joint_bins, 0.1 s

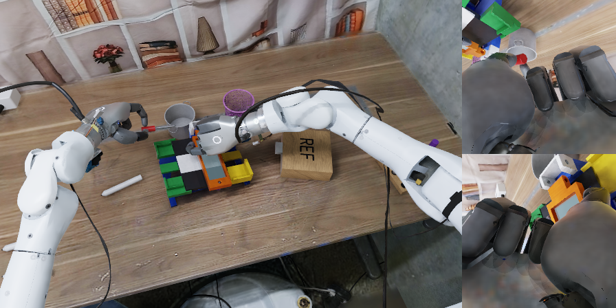R joints -13 -36 -50 -86 -116 40 -28, 608 1 99, 70 15 -70, 6 -99 -15, 57, tips -40 -137 230, -36 -203 231, -10 -145 131, 11 -149 125, 27 -153 115. L joints 37 39 19 -98 33 5 -34, 640 143 162, 11 -50 -86, 99 7 8, 10, tips -24 155 230, -25 173 231, -4 146 139, 19 148 135, 33 153 123. Camera 48 86 875, 53 -15 -83, -27 -96 0

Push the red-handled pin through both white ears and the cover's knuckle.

128 128 128 128 128 128 128 38 128 128 128 128 128 128 128 128 128 128 128 128 128 128 128 127 125 130 132 130 129 131 0 128 128 128 128 128 128 128 128 128 128 128 128 128 128 128
